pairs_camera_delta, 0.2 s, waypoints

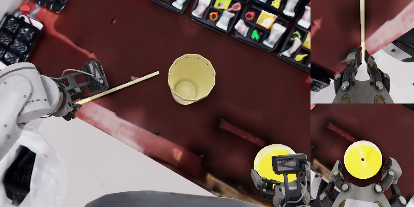R 293 152 1032, -7 -58 81, 100 -9 2, 121. L -195 0 1062, 23 8 97, 36 92 -16, 6. Camera 1062, 0 -16 -99

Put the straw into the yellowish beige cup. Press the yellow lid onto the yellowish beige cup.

R: position x=-1 y=-2 z=+2 rotation rx=-0.2 ry=+0.0 rz=-0.1 grip=-49 | L: position x=+0 y=+0 z=+0 rotation rx=+0.2 ry=+0.0 rz=+0.3 grip=-6
